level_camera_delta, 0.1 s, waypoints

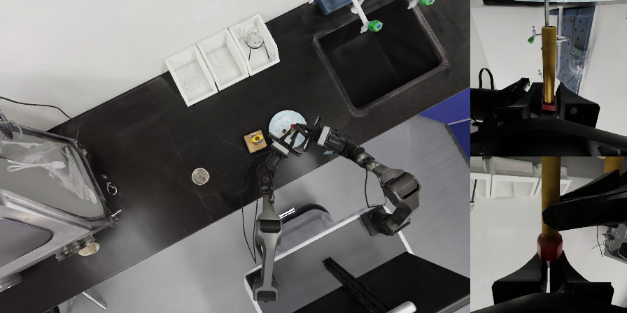R 261 1063 225, -90 2 43, -43 -1 -90, 2. L 258 1111 215, 57 -13 81, -82 0 57, 14. Camera 1237, 0 100 9, 100 0 0

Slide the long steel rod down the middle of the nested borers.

R499467494502498502498 L500498500501500500486
